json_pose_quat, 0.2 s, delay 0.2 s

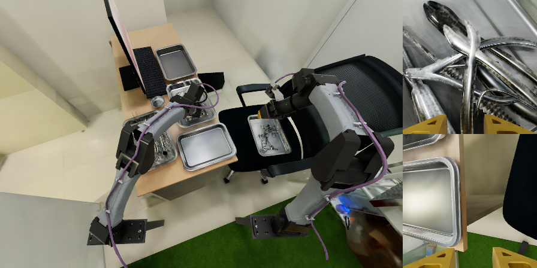R 410 -278 167, 15 55 -82, 25 -83 -50, 21. L 543 19 39, 55 -6 -83, -27 -96 -11, 21. Camera 48 -9 736, 45 -2 -89, -3 -100 0
{"right": {"position": [0.410, -0.278, 0.167], "rotation": [0.277, -0.949, -0.102, -0.110], "gripper": 0.021}, "left": {"position": [0.543, 0.019, 0.039], "rotation": [0.015, -0.946, 0.148, -0.288], "gripper": 0.021}}

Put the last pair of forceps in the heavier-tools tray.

{"right": {"gripper": 0.022}, "left": {"position": [0.530, 0.020, 0.072], "rotation": [0.013, -0.946, 0.149, -0.287]}}
